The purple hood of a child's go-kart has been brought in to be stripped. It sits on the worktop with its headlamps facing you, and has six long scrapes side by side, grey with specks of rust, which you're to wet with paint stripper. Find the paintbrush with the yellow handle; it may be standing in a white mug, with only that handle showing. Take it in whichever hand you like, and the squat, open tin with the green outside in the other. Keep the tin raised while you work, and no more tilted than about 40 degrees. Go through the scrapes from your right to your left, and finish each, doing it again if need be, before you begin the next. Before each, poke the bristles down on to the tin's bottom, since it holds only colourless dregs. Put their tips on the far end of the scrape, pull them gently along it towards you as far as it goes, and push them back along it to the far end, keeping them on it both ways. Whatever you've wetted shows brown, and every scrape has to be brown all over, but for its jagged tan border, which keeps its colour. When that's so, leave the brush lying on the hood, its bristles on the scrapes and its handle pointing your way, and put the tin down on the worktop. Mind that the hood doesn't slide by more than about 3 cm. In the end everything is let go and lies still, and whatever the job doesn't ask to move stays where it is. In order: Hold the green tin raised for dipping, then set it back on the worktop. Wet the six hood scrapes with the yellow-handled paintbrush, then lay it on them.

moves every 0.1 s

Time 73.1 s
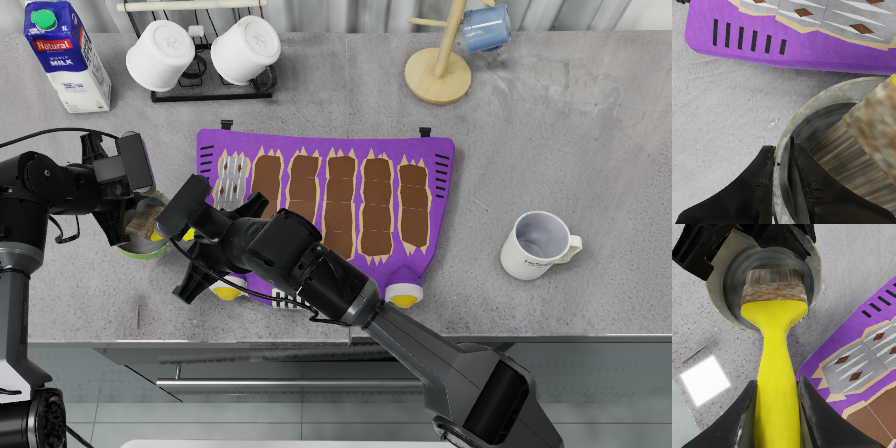C564 R455671329442573536553499585018 L429682353523588542528536411006

R509479479496497503490 L502498499
R517472474496497503490 L502499499
R521469472497497503490
R520472472497497503490
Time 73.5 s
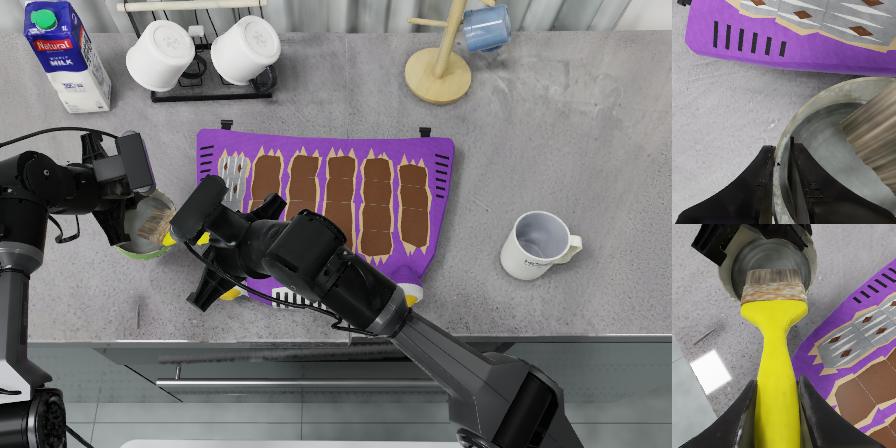C564 R462662324443574536552499585018 L429682353523588542528536411006

R521481476497501502490 L500499500501500500495
R522489479497504501490 L500499501
R518501491498511500490 L497499502502497499495
R513510502500516498490 L494498503503494498495
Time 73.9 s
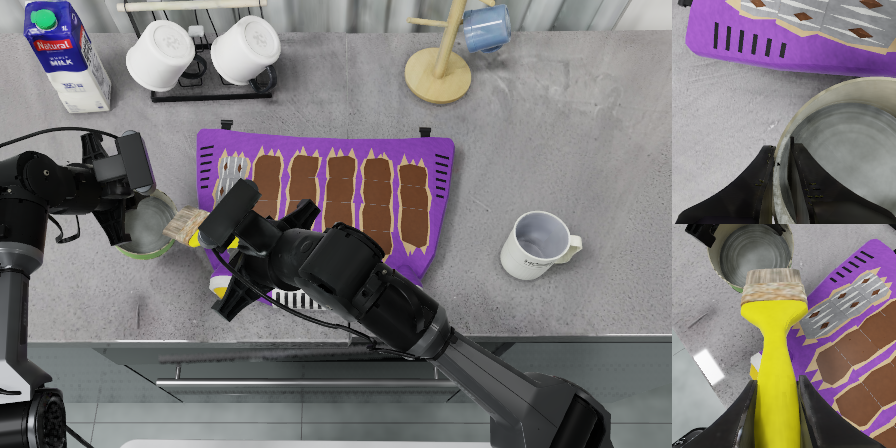C564 R472658321448574542560497580018 L429682353523587543529536411006

R503519516501518498490 L489499503503490497495
R495525525502519498490 L486499503502487495495
R490527531503519498490 L480500502502483494495
R488528534503518498490 L477501502502481492495
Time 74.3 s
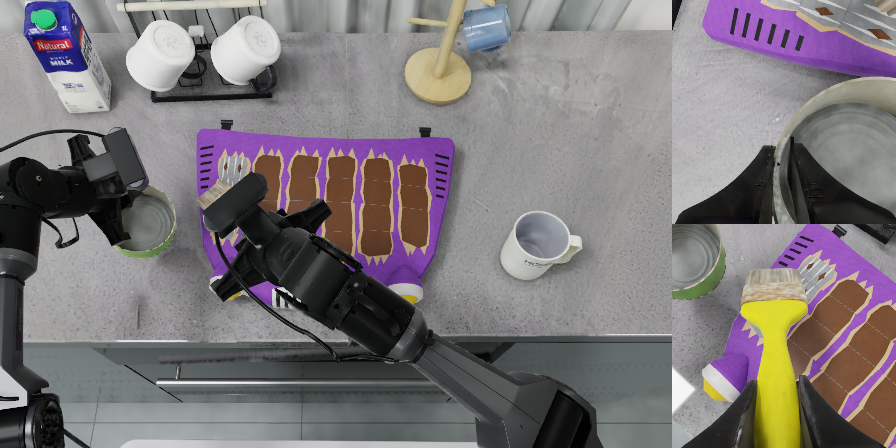C564 R475663330463574556576490564018 L426682354522586547542535416006

R487524534504517499490 L475501501502479492495
R489520534505516500490 L475501501502479491495
R491519533505515501490 L475501500502479491495
R491519532505514501490 L475501500502479492495
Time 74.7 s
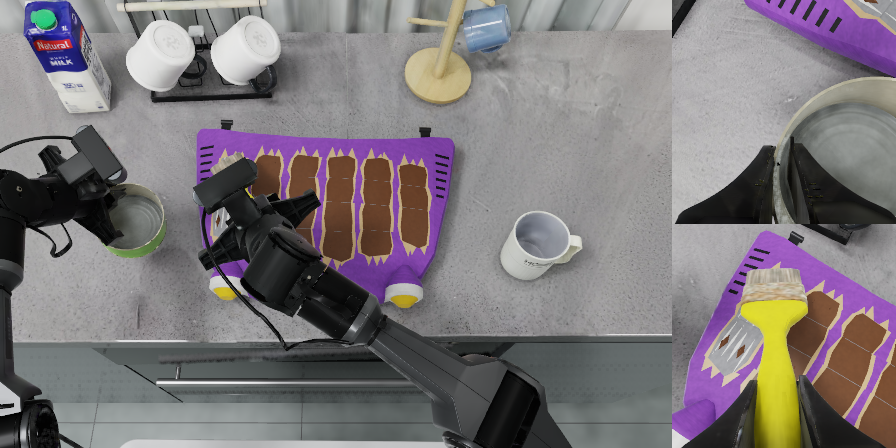C564 R472670341475571566586486549018 L419682353519584551562530428006

R492521522503510501490 L475501499502478492495
R496523514502507501490 L475501499502478492495
R499523505500503501490 L475502498502478492495
R499522500 L475502498502479492495
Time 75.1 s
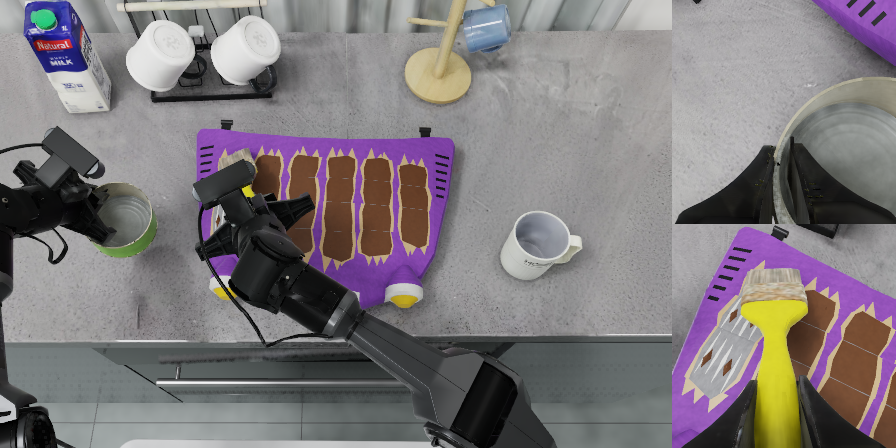C564 R471678345480570569590485542018 L413683352515582555579524444006

R500516490499499500490 L475502497502479492495
R500508481 L475502497502478492495
R502509469500499498490 L475503496502478493495
R503512460500500496490 L475503496502478493495
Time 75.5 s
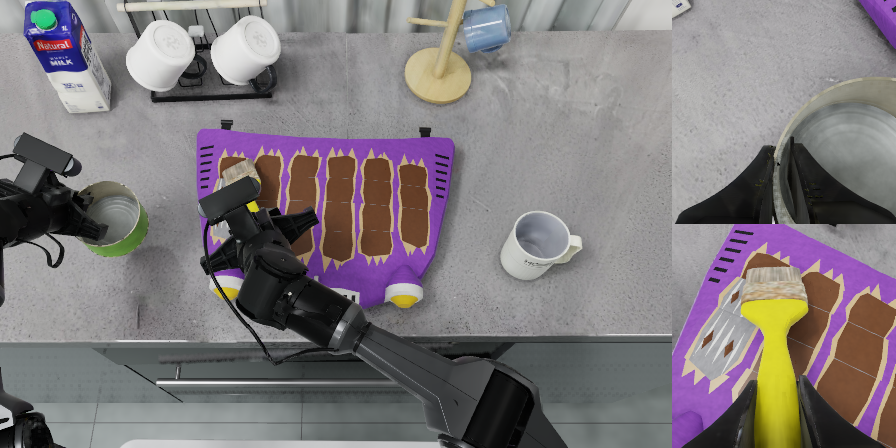C564 R473680340480569569589484542018 L408684351510581558592515463006

R503514457500500495490 L476503495502481494495
R505515456500500495490 L477503496502483496495
R507516457500500494490 L480502496502485497495
R507517458500500494490 L482502497502487498495
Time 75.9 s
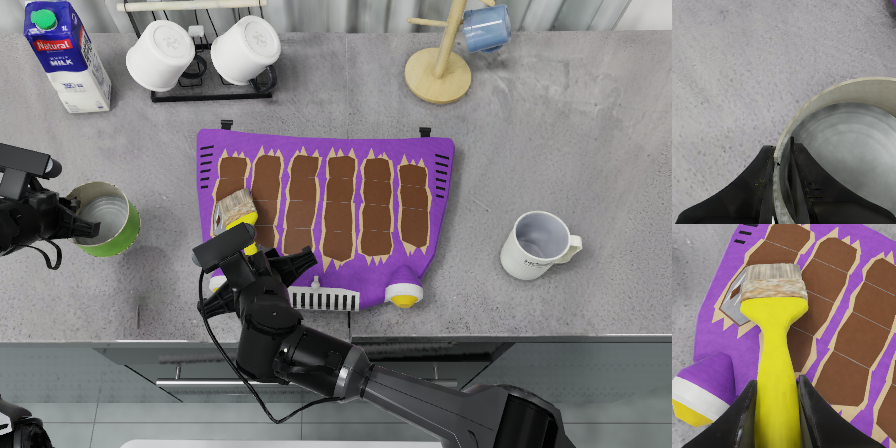C564 R472682326480569570588482544018 L403684349506580560598508480006

R508517459501501493490 L483502498502489499495
R509517459501501493490 L484502498501490499495
R507518464501501493490 L485501499501491500495
R506518469501501494490 L486501499501492500495
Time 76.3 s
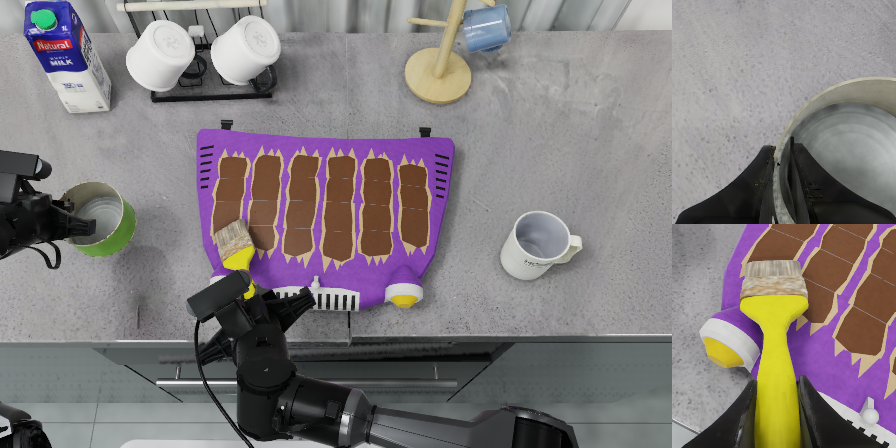C564 R472685314480569570587479545018 L401685348503580560599504489006

R505516490500502495490 L487501499501493501495
R505514507500502495490 L487501499502494501495
R505510523499503496490 L489502497501494501495
R505508533499503497490 L491502496500495500495
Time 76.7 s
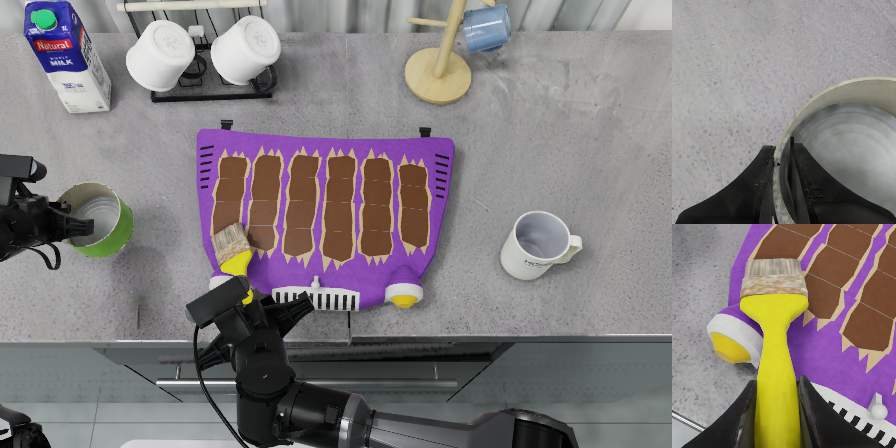C564 R472685315479569570587481545018 L400685347502580560600502493006

R504507538498503497490 L494502496500495499495
R503507538498503497490 L495502495499496499495
R502506538498502497490 L495503496499497499495
R501506537498502498490 L494503497
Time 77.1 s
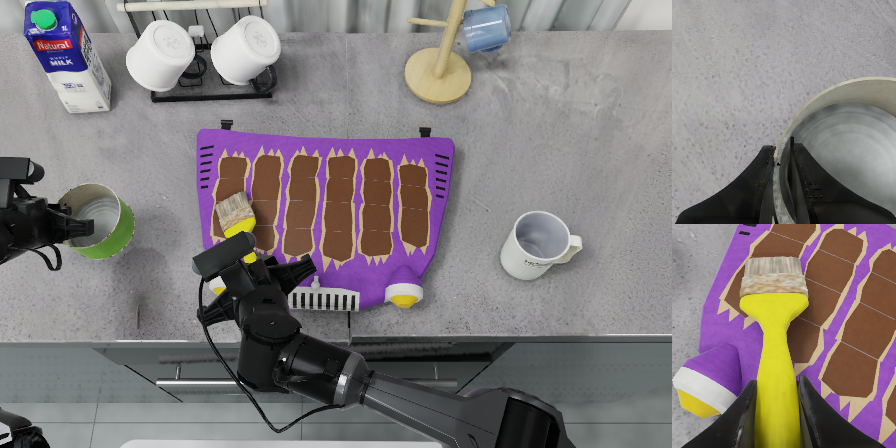C564 R472684328480569569589483543018 L401685346503580559600500496006

R502506537497502498490 L493503498
R502505536497502498490 L493502499
R502505534497502498490 L493502499
R502505533497502499490 L494502500
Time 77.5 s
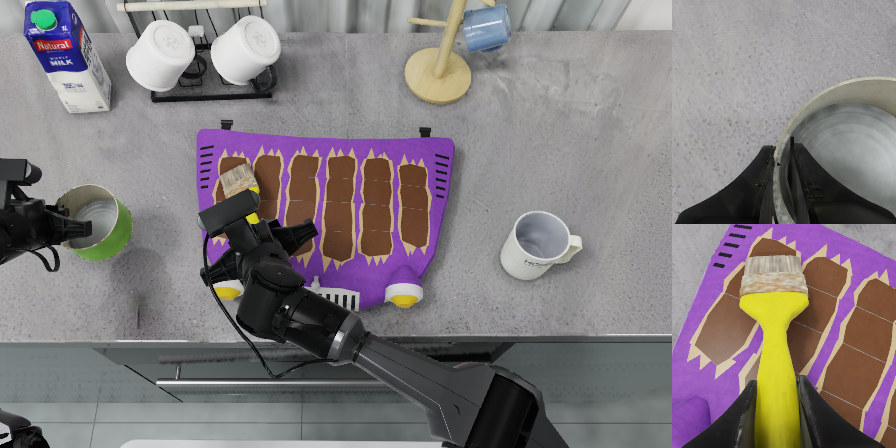C564 R472683340480570569590485541018 L400685346502581559600499497006

R500499525 L496501501
R498493517498501499490 L497501501
R496490510 L498500501
R495489506 L498500501
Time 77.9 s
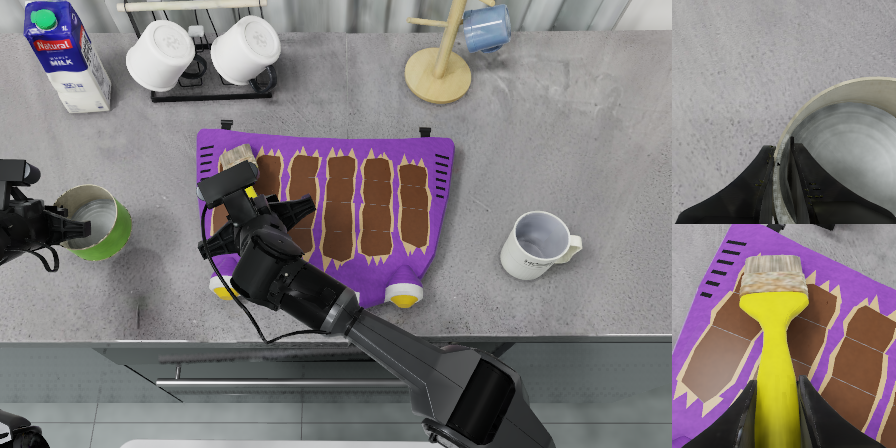C564 R471680347481570568590486540018 L399686346502580559600500498006

R497494503499499499490
R501497501
R502497499499500500490
R503495498
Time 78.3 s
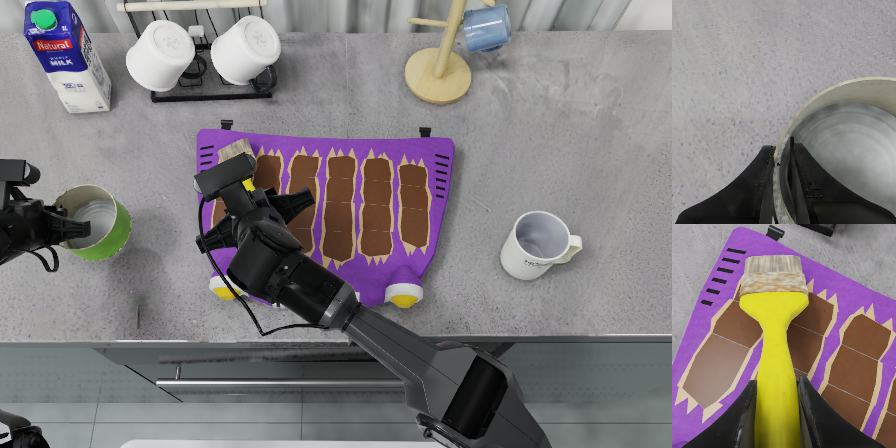C564 R471678348481571568590485540018 L399686346501580559600500498006

R503493497
R503491497500501501490
R504489497
R503490497
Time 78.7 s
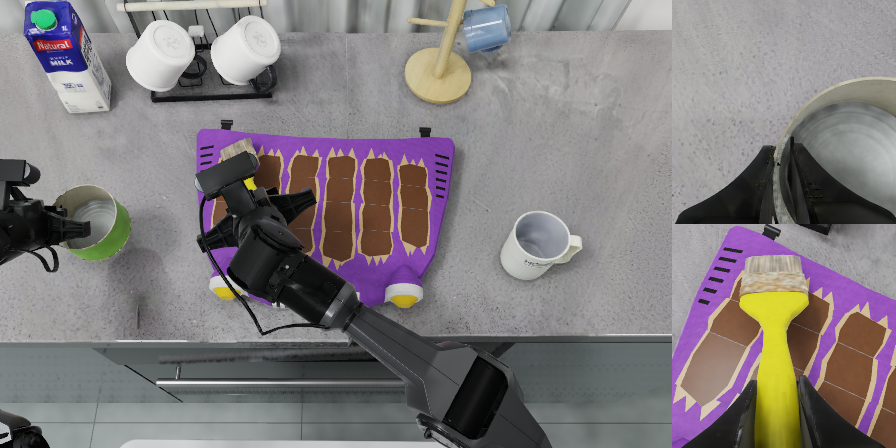C564 R472677347482571568591485540018 L399686346501580559600500497006

R502491498
R501493498
R501494498
R500495498
R501495498
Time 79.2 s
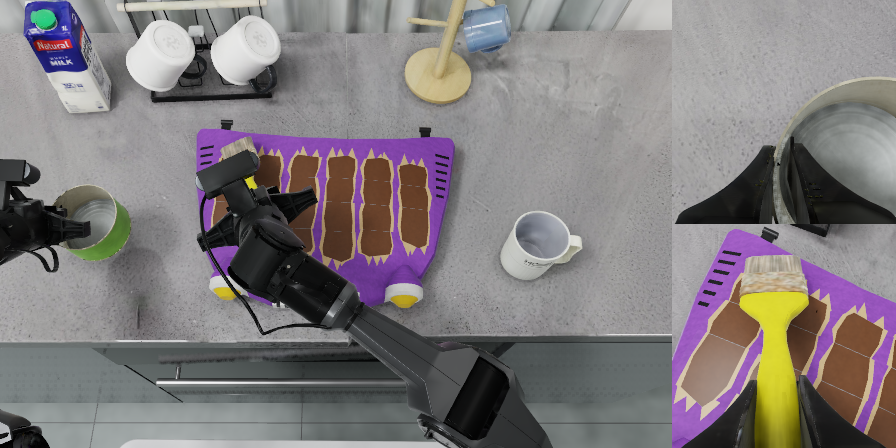C564 R473676347482571568591486539018 L399686346501580559600500497006

R500495498
R500497499
hold
hold
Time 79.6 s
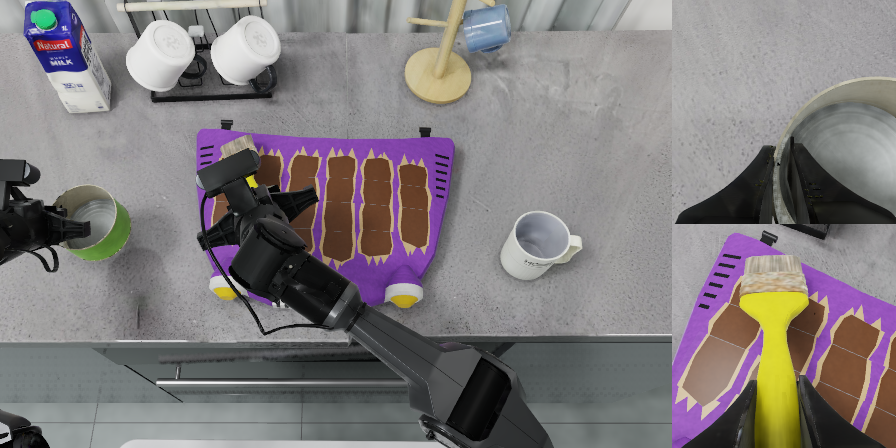C564 R473675347481570568591486539018 L399686346501580559600500497006

hold
R501506494504504501490
R503512489508509502490 L501501500
R508520484512515503490 L501509500
R511524481515517503490 L501517500
